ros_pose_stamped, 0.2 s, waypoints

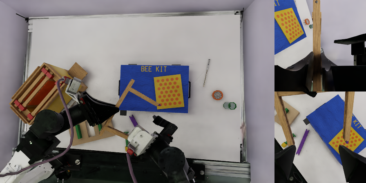R 234 -148 327, 51 64 -57, 80 -60 5, 90. L 301 -40 326, 49 -83 -28, -27 -44 86, 14. Camera 327 -194 896, 5 13 -99, 4 -99 -13
right_pose: {position: {x: 0.2337, y: -0.1477, z: 0.3268}, orientation: {x: -0.785, y: -0.408, z: -0.425, w: 0.190}}
right_gripper: {position: 0.0900}
left_pose: {position: {x: 0.3010, y: -0.0405, z: 0.3262}, orientation: {x: 0.799, y: 0.024, z: 0.289, w: 0.527}}
left_gripper: {position: 0.0137}

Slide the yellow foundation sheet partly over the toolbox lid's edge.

right_pose: {position: {x: 0.2516, y: -0.1698, z: 0.3271}, orientation: {x: -0.807, y: -0.400, z: -0.403, w: 0.164}}
left_pose: {position: {x: 0.2751, y: -0.0115, z: 0.3345}, orientation: {x: 0.805, y: 0.013, z: 0.280, w: 0.523}}
left_gripper: {position: 0.0000}
